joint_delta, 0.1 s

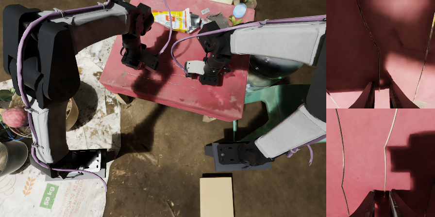R joints 21 111 64 -46 1 -55, 299 -199 15, -3 -3 -100, 97 -25 -2, 15. L joints -31 137 106 -62 -3 79, 381 89 14, -2 7 -100, -94 35 4, 15. Camera 56 1 563, 23 -3 -97, -5 -100 2

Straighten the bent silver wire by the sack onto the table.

R510498494525487515501 L488499497526524485501
